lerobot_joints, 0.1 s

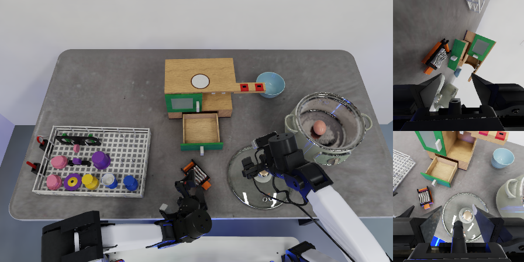R joints 23 66 58 -44 0 0, 289 -184 173, 52 22 -83, 39 -92 -1, 72. L joints -75 94 36 24 -58 -144, 238 2 102, 92 -18 -35, 39 33 86, 73. Camera -4 8 915, 46 -1 -89, 0 -100 1
{"right_j1.pos": 23.2, "right_j2.pos": 66.1, "right_j3.pos": 57.7, "right_j4.pos": -44.2, "right_j5.pos": -0.1, "right_j6.pos": -0.3, "right_grip.pos": 81, "left_j1.pos": -75.2, "left_j2.pos": 94.3, "left_j3.pos": 36.3, "left_j4.pos": 24.0, "left_j5.pos": -58.4, "left_j6.pos": -143.5, "left_grip.pos": 83}

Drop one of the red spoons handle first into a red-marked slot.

{"right_j1.pos": 32.7, "right_j2.pos": 73.0, "right_j3.pos": 53.2, "right_j4.pos": -32.0, "right_j5.pos": 1.8, "right_j6.pos": 2.0, "right_grip.pos": 86, "left_j1.pos": -64.4, "left_j2.pos": 92.7, "left_j3.pos": 40.6, "left_j4.pos": 12.0, "left_j5.pos": -57.8, "left_j6.pos": -134.2, "left_grip.pos": 36}
